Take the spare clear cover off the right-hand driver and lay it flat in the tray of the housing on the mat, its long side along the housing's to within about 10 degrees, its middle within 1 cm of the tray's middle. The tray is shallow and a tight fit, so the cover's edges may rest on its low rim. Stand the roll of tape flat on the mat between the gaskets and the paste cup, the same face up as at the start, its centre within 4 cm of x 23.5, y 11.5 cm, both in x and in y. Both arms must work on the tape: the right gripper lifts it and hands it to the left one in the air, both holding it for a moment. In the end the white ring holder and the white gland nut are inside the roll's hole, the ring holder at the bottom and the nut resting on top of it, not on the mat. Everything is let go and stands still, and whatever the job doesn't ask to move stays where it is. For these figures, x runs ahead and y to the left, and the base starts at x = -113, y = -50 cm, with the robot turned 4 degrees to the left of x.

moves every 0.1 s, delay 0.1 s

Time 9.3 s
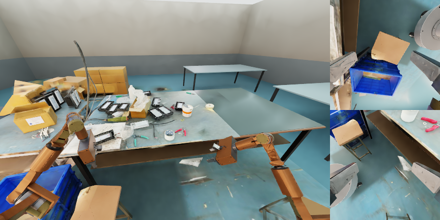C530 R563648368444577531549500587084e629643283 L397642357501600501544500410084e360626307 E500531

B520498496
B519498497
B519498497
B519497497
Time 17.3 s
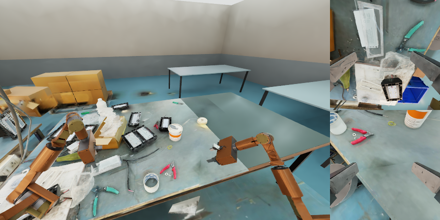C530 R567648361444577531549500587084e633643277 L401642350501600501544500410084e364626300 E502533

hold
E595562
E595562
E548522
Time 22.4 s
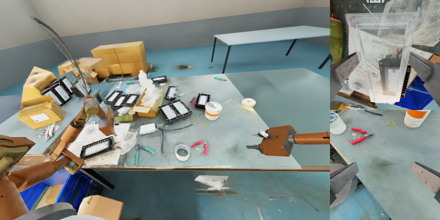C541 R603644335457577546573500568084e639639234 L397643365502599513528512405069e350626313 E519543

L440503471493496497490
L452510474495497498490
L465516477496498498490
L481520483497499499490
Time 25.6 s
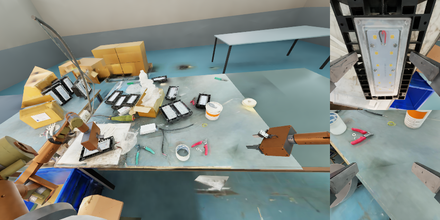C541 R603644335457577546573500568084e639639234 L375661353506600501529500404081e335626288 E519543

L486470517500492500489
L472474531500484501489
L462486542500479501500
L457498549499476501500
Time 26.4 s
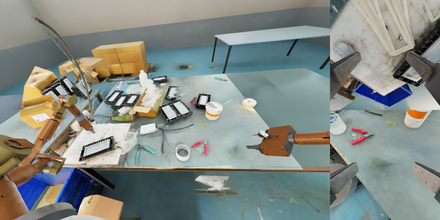C541 R603644335457577546573500568084e639639234 L345652386503600502578499437071e334616311 E519543

L456500551499475501500
L456499551500475501500
L459502548500476501500
L462504546499478500500
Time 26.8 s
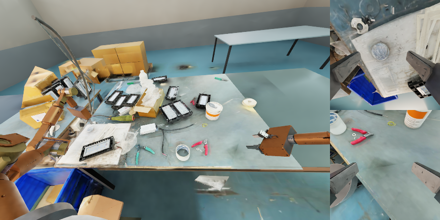C541 R603644335457577546573500568084e639639234 L326654408500600501596500471071e338606327 E519543

L475513535500485500500
L488521524501492500500
L496525514500497500500
L500523508
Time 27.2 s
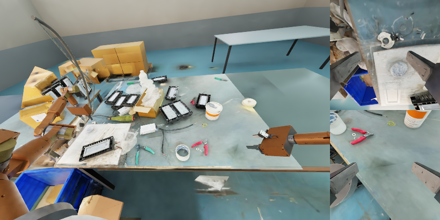C541 R603644335457577546573500568084e639639234 L317662419499600500599501486071e342598338 E519543

L501513504
L501503501
hold
hold
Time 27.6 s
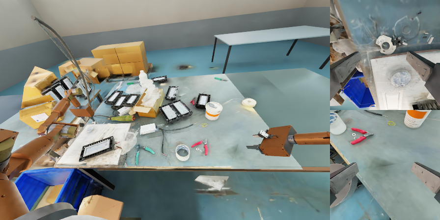C541 R603644335457577546573500568084e639639234 L318666420500600500599500486071e345598340 E519543

hold
L501503502500504500489
L503506503500508499489
L504508503500510499500
L503509504500511500500
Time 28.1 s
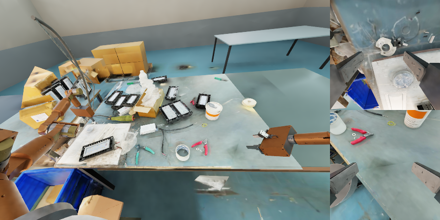C541 R603644335457577546573500568084e639639234 L318667421500600501597500475061e345598341 E519543

L502512502500506500500
L501513501500502500500
L501508500
hold
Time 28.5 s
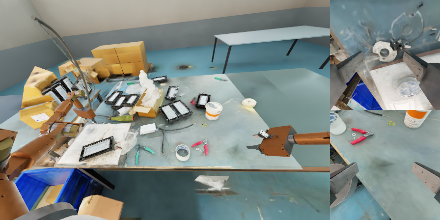C541 R603644335457577546573500568084e639639234 L319672421500600500595500470060e347598342 E519543

hold
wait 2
L500501501
L500502501
L501502500
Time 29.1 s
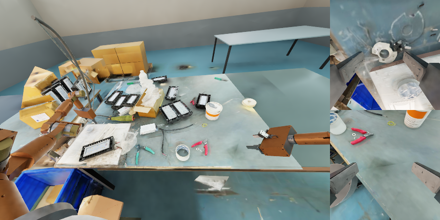C541 R603644335457577546573500568084e639639234 L319672422500600501595500469060e347598342 E519543

L500503500
L500503500
L500503500
L500502500
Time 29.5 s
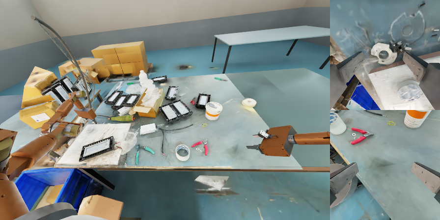C541 R603644335457577546573500568084e639639234 L319673422500600501595500469060e347598342 E519543

L500502500
L500503500
L499503500
L499503500
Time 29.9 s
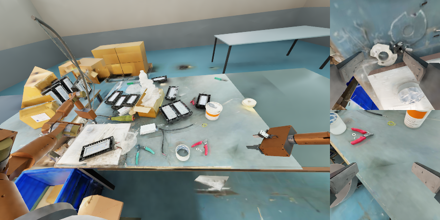C541 R603644335457577546573500568084e639639234 L319674422500600501595500469060e348598342 E519543

L500503500
hold
L500501500
L500502500
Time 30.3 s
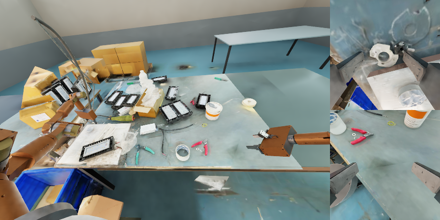C541 R603644335457577546573500568084e639639234 L319675422500600501595500470060e348599342 E519543

L500503500
L500503500
L500503500
L500500500
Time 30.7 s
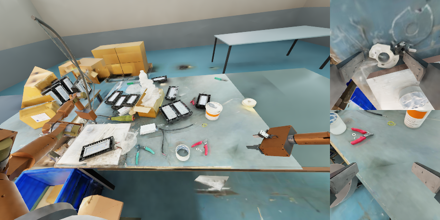C541 R603644335457577546573500568084e639639234 L319676422500600501595500469060e348599342 E519543

L500500500
hold
hold
L500500500500500500474
L500500500500500500474
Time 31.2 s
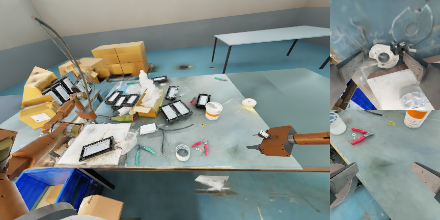C541 R603644335457577546573500568084e639639234 L320676422500600501595500469045e348599342 E519543

L500500500500500500489
L500500500500500500489
L500500500500500500489
hold
L500486500
L500472500
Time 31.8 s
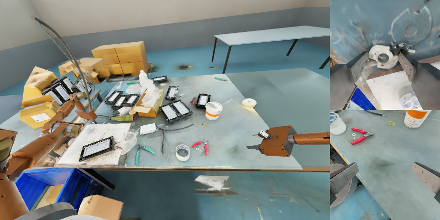C541 R603644335457577546573500568084e639639234 L321673422501600500595500468045e347598342 E519543

L500463497
L500457497
L507463483
L515471469
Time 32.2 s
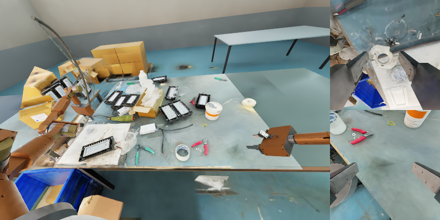C541 R603644335457577546573500568084e639639234 L322655417500600501595500469045e342601335 E519543

L518488457
L521499452
L521502450
L521502451
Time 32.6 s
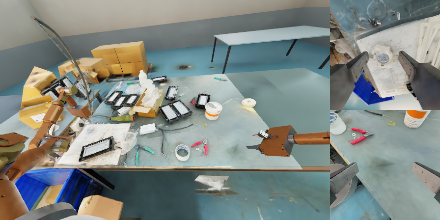C541 R603644335457577546573500568084e639639234 L330653400500600501595500469045e337610322 E519543

L519508457
L516513464
L509518479
L503522492
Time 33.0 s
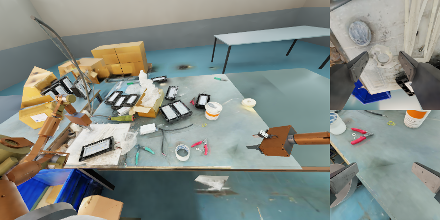C541 R603644335457577546573500568084e639639234 L337657386500600501595500469045e336619310 E519543

L501513497
L500503499
hold
hold
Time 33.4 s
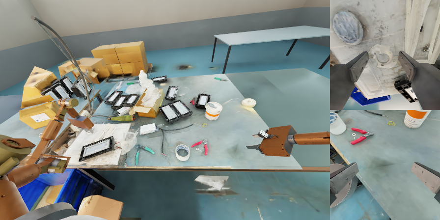C541 R603644335457577546573500568084e639639234 L338662385501600501595500470045e338622307 E519543

hold
L501511501
L502523502
L501522501
L502518500
L501513500
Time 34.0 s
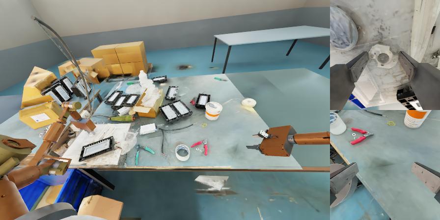C541 R603644335457577546573500568084e639639234 L338669386500600501595500470045e339623306 E519543

L500510500
L500505500
hold
L500501500500500500514
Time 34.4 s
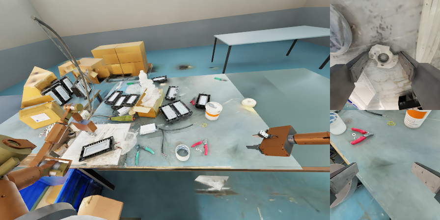C541 R603644335457577546573500568084e639639234 L338671386500600501595500470045e339624305 E519543

L500500500500500501510
hold
hold
hold
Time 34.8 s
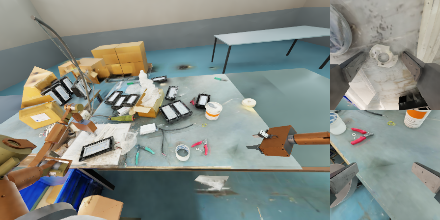C541 R603644335457577546573500568084e639639234 L338672386500600501595501469055e339624306 E519543

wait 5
L502488499500500500486
L504475499500500500486
L521466496
L538461492
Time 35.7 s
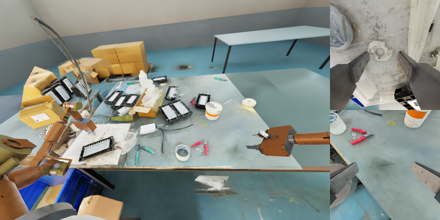C541 R603644335457577546573500568084e639639234 L342663384499600500595501470042e340624308 E519543

L546462491
L550463490500502499500
L555470489500504499500
L558477489500505500500
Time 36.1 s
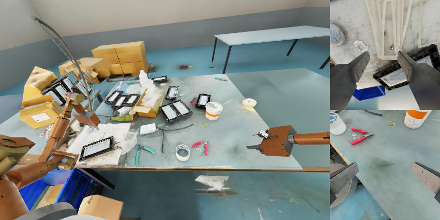C541 R603644335457577546573500568084e639639234 L364647380500600500595500467042e348625315 E519543

L561487489500507500500
L562495488501509500500
L563499487501510499500
L563501487500510499500
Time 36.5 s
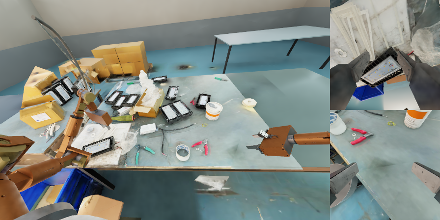C541 R603644335457577546573500568084e639639234 L394644374500600500589500454042e365630322 E519543

L563501487500510500500
L564501487500511500500
L563501487500510500500
L563501486500510499500
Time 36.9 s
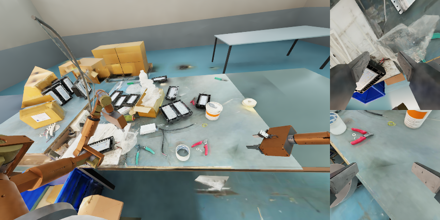C541 R603644335457577546573500568084e639639234 L418645369499600500582500443042e381633325 E519543

L563501486500511499500
L563500487500510500500
L563500487500510500500
L563501486500510500500e540495506
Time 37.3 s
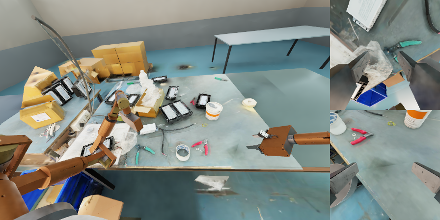C541 R603644335457577546573500568084e639639234 L445645363500600500572500430042e400633328 E519543

L563501486500510500500e539493505
L563500487500510499500
L564500487500510499500
L563501486500510500500
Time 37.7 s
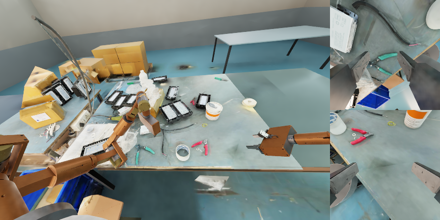C541 R603644335457577546573500568084e639639234 L473646357500600500561500421042e418630329 E519543

L563500486500510500500
L563500486500510500500
L563500486500510500500
L563500486500511499500
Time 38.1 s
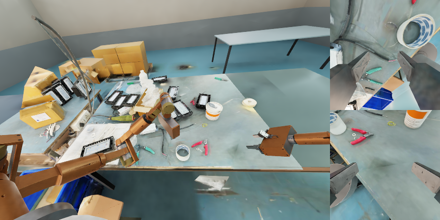C541 R603644335457577546573500568084e639639234 L503646351500600500546499411042e439622328 E519543

L563500486500511499500
L563500486501510500500
L556505488501509500500e532473503
L548511489500508500500e525475504
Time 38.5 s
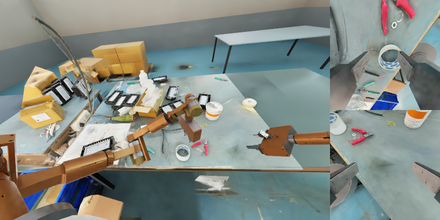C541 R603644335457577546573500568084e639639234 L527648345501600500533499406042e453615327 E519543

L531519494500505500500
L518526496
L508526498
L502523499e493501505
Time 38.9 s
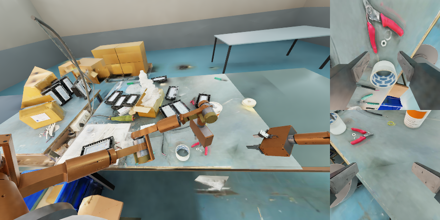C541 R603644335457577546573500568084e639639234 L536657344501600500530500405042e458611327 E519543

L500513500e493498508
L499503501
hold
hold
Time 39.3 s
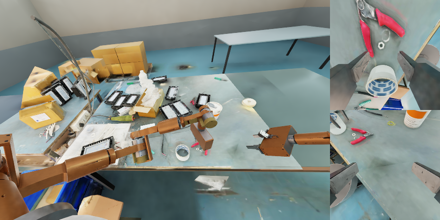C541 R603644335457577546573500568084e639639234 L536661343500600499529499404042e457611328 E519543

hold
L500500500500507500490
L500500500500512500490
L500500501500514500500
L500501501500516500500e495491513
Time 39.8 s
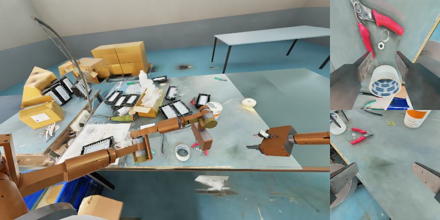C541 R603644335457577546573500568084e639639234 L537661343500600500514499401033e456610329 E519543

L500501501500516500500e494490514
L499500503500515500500
L499500502500515500500
L500500501500516500500
